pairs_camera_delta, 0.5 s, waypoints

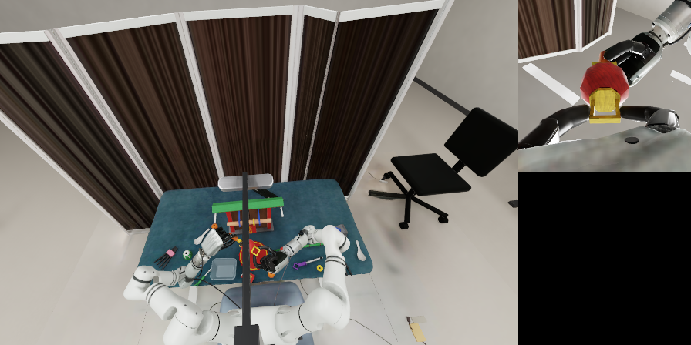R -9 340 860, -81 -58 -4, -49 72 -48, 30, tips 2 102 112, -9 126 137, -14 82 80, -29 82 69, -48 84 66. L -104 287 882, 91 1 42, 28 -77 -57, 17, tips -5 100 107, 14 114 135, 14 82 76, 29 81 63, 47 85 58. Camera 1255, -4 -69 -73

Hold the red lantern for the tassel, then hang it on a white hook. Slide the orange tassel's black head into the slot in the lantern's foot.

R: position x=+0 y=-1 z=+0 rotation rx=+0.0 ry=-0.1 rz=+0.1 grip=-30 thumb thumb_x=+0 thumb_y=+0 thumb_z=+0 index index_x=+0 index_y=-1 index_z=+0 | L: position x=+0 y=+0 z=+1 rotation rx=-0.2 ry=-0.1 rz=+0.3 grip=+20 thumb thumb_x=+1 thumb_y=-3 thumb_z=+5 index index_x=+0 index_y=+6 index_z=+2 middle middle_x=+0 middle_y=+0 middle_z=+0
